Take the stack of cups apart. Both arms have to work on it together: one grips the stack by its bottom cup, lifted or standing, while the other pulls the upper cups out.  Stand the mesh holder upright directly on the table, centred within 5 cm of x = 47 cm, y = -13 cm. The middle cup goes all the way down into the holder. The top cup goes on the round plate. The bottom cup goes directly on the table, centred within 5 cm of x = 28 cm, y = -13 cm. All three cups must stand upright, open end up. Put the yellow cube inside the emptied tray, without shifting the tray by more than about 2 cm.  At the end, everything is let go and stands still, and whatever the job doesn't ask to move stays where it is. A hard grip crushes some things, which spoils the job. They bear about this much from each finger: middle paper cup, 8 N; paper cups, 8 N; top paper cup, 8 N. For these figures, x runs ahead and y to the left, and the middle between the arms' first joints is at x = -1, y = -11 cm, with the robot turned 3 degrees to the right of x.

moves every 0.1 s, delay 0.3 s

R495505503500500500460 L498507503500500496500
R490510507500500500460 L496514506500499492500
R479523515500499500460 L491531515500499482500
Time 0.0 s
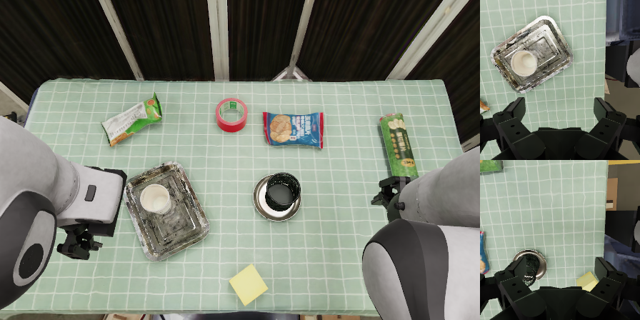C568 R563642277501600502493502400085e553558159 L436644283498600497491497400085e429558167

R472531521499499500460 L488542521500499475500
R467536524499499500469 L485550525500498470500
R467534524500499500479 L486550526500498469500
R467533524500499501489 L487548528500499468500
R467533523500498501500 L485549529500499469500
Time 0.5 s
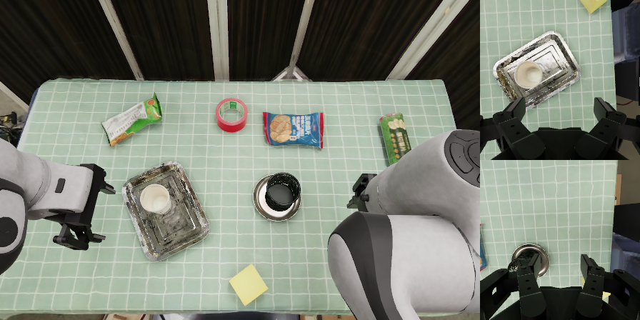C568 R554652283501600501494501400046e554555168 L432658289527596497492499400085e426555181

R467535525 L487547528499499471500
R481520515 L493529520500499482500
R481520514499499500500 L494527518501499482500
R490510508 L496514512502498487500
R484525512 L498531510500499481500
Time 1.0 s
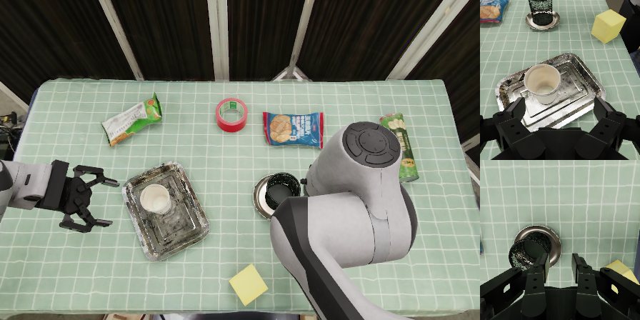C568 R538670295500600501497501400030e553550191 L426683300572569495495499400085e424556229

R485534513 L510536514500499476500
R487532510500499500500 L513530511500499477500
R493524506 L506523506500499485500
R501506502 L506499505501499494500
L501497503
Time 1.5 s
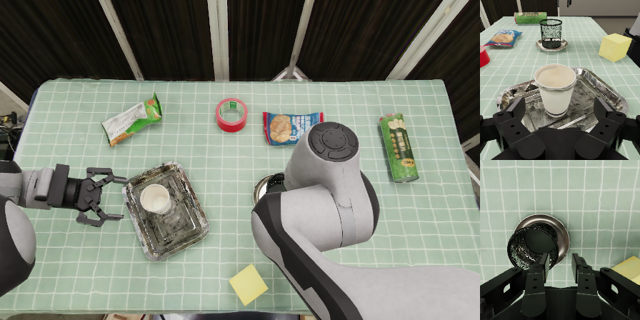C568 R530682300500600500498500400030e552551204 L428698306592539497497499400085e422573258

hold
hold
hold
hold
R500509501 L506502500
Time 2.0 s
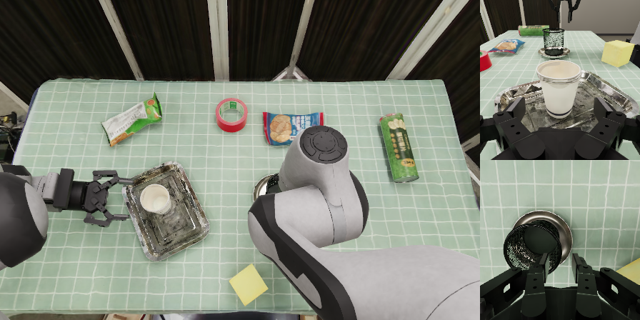C568 R529686301500600500499500400030e551552211 L429701307595531498498500400085e419581266

R500517501 L511504500
R501527501 L524510501
R501528502 L532513501
R501522502 L534514501
R500516502 L529513501
R501506502 L519509501
R501502502 L514507500
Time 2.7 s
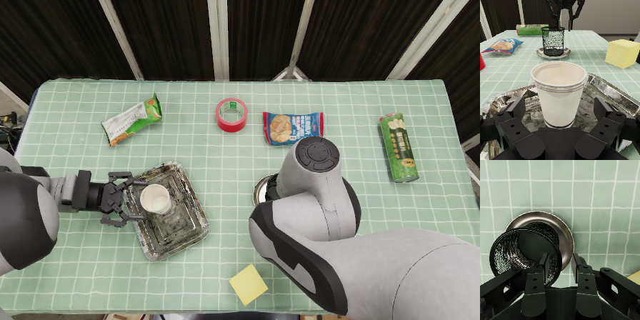C568 R530696301500600500499500400030e551554218 L440705307595531498498500400085e422581266

L510505501
L510504501
L506503500
L502502500
hold
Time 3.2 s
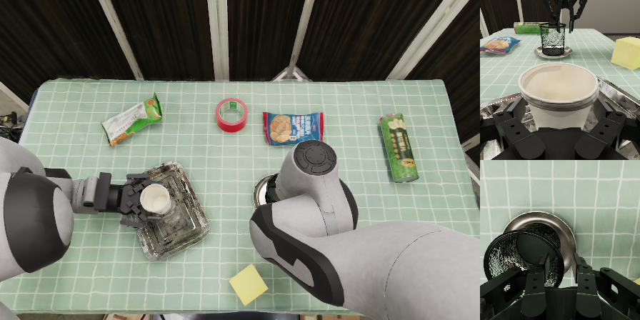C568 R530699301500600500499500400030e551555221 L449708307595531498498500400085e425582267

hold
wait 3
R500500500500500500470 L499501500500500500475
R500500500500500500470 L499501500500500500475
R500500500500500500475 L500500500500500500478
R500500500500500500485 L500499500500500500488
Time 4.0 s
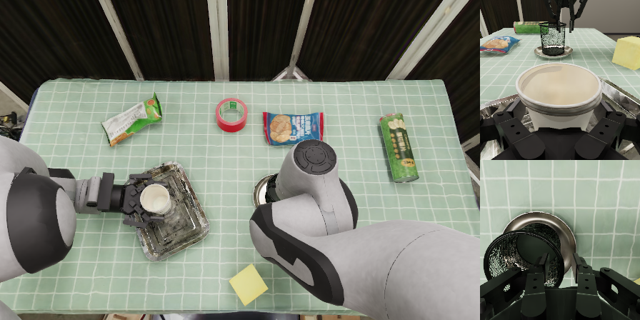C568 R530699301500600500499500400027e551555221 L450709307595531498498500400083e426582267

R500500499500500500494
hold
R500493499 L500491500
R500486499 L500482500
R500479499 L500476499
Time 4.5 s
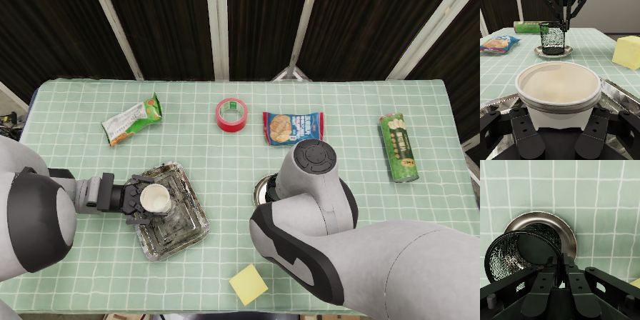C568 R530699302500600500499500400005e551555221 L450709307595531498498500400060e426582267

R499477500 L500477498
R499487499 L500488498
R499496500 L500497498
L500502498
R498499501 L500502499
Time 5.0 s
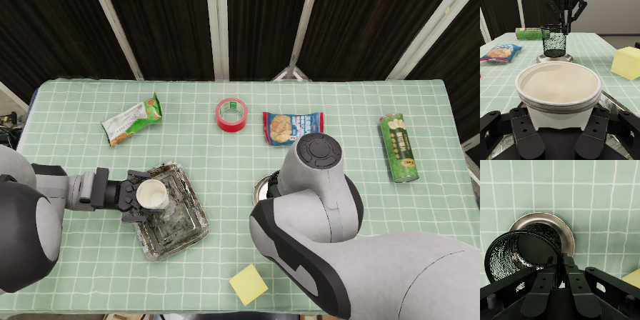C568 R530692301500600500499500400004e551553216 L450700307595531499499500400060e426576262

R498498502
R498498502
R499499501
hold
hold
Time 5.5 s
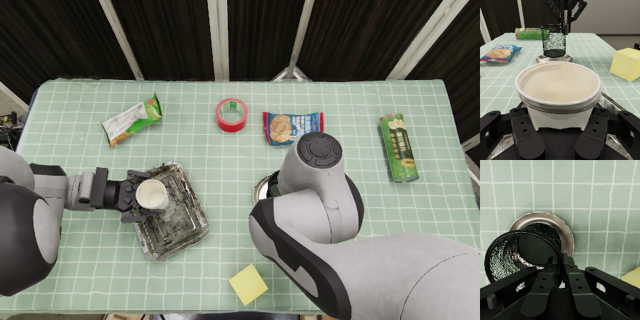C568 R530691301500600500499500400004e551553215 L450700307595531499499500400060e426575262

R493499501 L507500496
R487499502 L513500492
R471500505 L530500484
R461501507 L541499478
R455501509 L553499471
R457500509 L556499470
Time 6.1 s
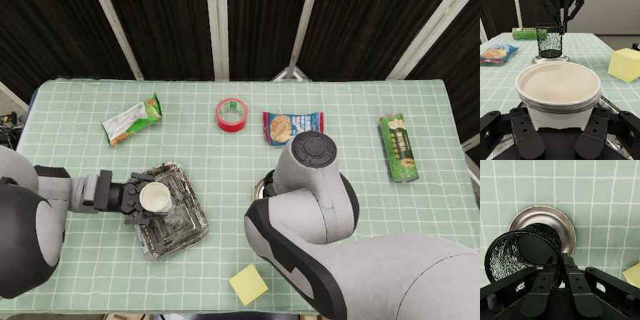C568 R526691302500600500499500400004e550554216 L454700304595531498498500400060e428574261

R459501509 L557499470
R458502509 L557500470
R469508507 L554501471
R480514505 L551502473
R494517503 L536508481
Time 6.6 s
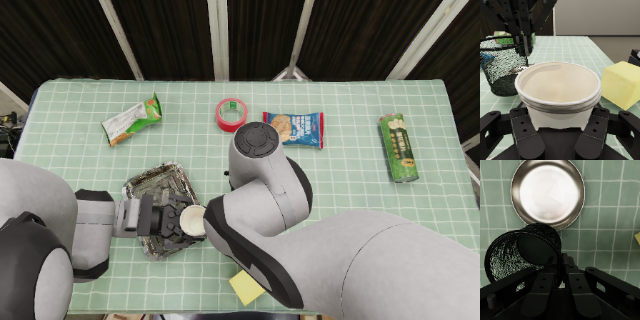C568 R503691306499600500499500400004e546557223 L481700288595531497497500400060e436568253

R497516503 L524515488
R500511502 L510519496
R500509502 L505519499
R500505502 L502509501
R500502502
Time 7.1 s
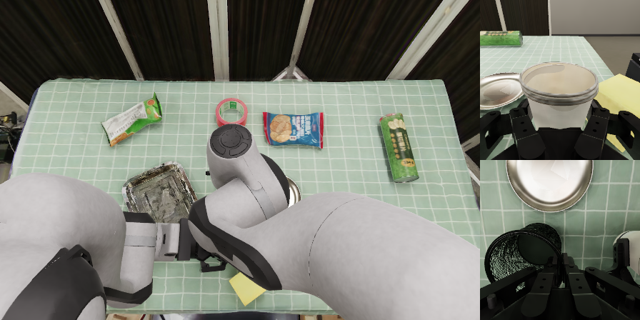C568 R495697308499600499499499400004e543560231 L501704277595531498498500400060e444567251

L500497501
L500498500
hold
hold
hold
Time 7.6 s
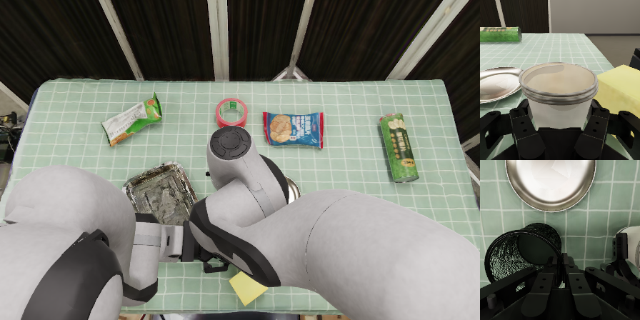C568 R495699308500600500499500400004e543561232 L502708277595531498498500400060e446571255

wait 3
L502503500500500500509
L503506500500500500509
L503505500500500500506
L501504500
hold
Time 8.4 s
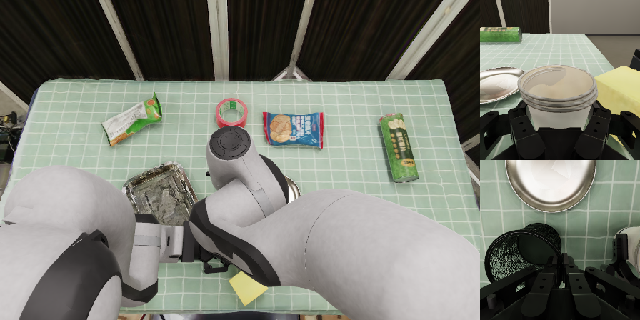C568 R495699308500600500499500400004e543561232 L502708277595531499498500400066e446571255

hold
R500500500500500500526 L500500500500500500490
R500500500500500500526 L500500500500500500490
R500493499500500500523 L500500500500500500493
R500487499500500500513
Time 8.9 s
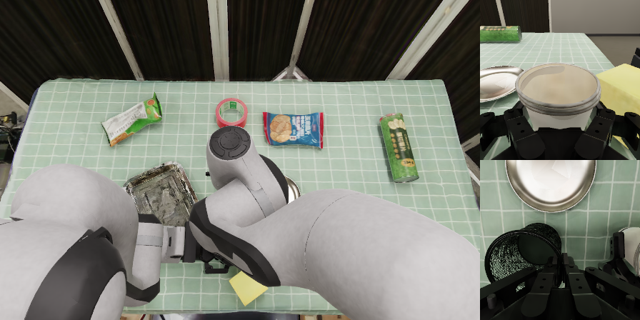C568 R495699308500600500499500400006e543561232 L503709276595531498498500400068e446572256

R501474496
R500466493
R502476475 L500497500
R504490460 L500494500
R505502444 L500495500
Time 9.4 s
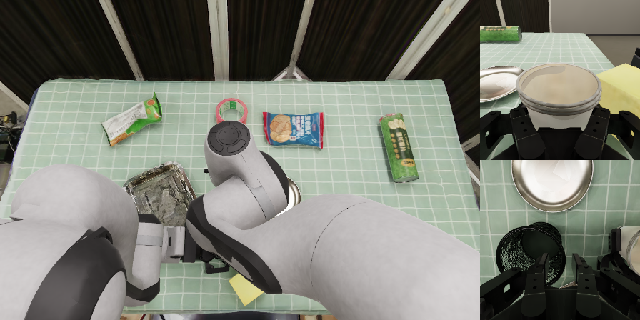C568 R495692308500600500498500400030e543559227 L503709276595531499498500400059e446572256

R505500442 L500498499
R504501451
R503504463
R502508482
R502510491
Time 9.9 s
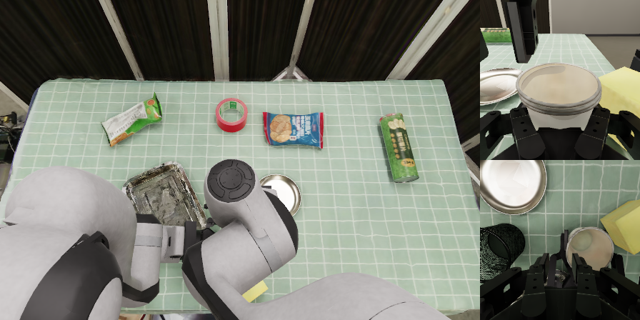C568 R496688285501600499499499400030e545553210 L503708277595531499499500400059e446571255

R501506498
R500503499
hold
hold
hold
